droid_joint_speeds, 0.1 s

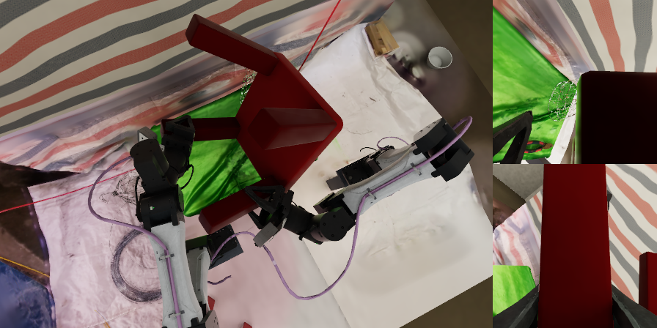R joints 99 92 53 49 60 -66, 81 121 761, 78 62 9, 28 -47 84, 45. L joints -11 59 53 -31 20 -66, 303 192 695, 67 -48 -56, 35 -46 82, 89. Camera 51 138 1387, 15 -8 -99, -44 -90 0

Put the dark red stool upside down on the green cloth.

[0.00, 0.01, -0.02, 0.03, 0.00, 0.00, 1.00, -0.04, 0.01, 0.06, -0.03, -0.05, 0.00, 0.00]
